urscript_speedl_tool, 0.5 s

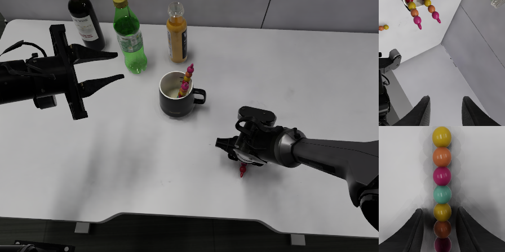R 138 686 256, 10 96 26, 96 -2 -29, 30. L -131 408 305, 81 37 45, -20 -55 81, 29. Camera 703, 0 90 43, 100 0 0

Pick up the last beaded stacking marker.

speedl(in_tool([0.000, 0.000, 0.000, -0.01, 0.00, 0.00]), a=5) # right
rq_move(196) # right
speedl(in_tool([0.000, 0.000, 0.000, 0.00, 0.00, 0.00]), a=5) # left
rq_move(179) # left
